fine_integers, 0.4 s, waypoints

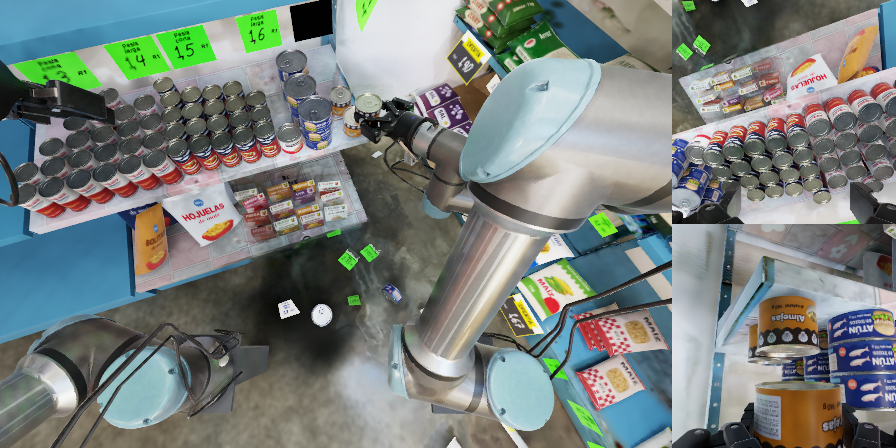R 617 -82 696, 69 68 -24, -70 72 1, 66. L 369 366 930, 47 1 -88, -1 100 1, 88. Camera 73 -4 1254, 38 0 -93, 1 -100 1
61688,-8184,69553,-6924,17181,5508,6598,36902,36640,92964,-49,26490,87,8759

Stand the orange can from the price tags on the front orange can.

65273,-5365,67553,-6797,16517,5681,2599,36903,36645,92967,-50,26489,90,8760
